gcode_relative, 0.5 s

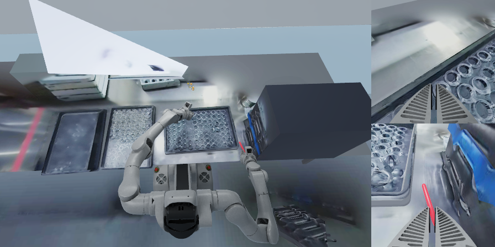R 395 -479 20, 66 -15 -74, -5 -99 15, 10. L 735 -102 57, 54 -37 -76, -57 -82 0, 8. Camera -119 -18 1401, 49 -2 -87, -5 -100 0

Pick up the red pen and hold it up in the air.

T1 G91 G1 X0.2 Y-1.0 Z0.1 A-0.1 B0.2 C-8.6 S25.7
T2 G91 G1 X0.0 Y0.0 Z0.0 A0.0 B0.0 C0.0 S0.0
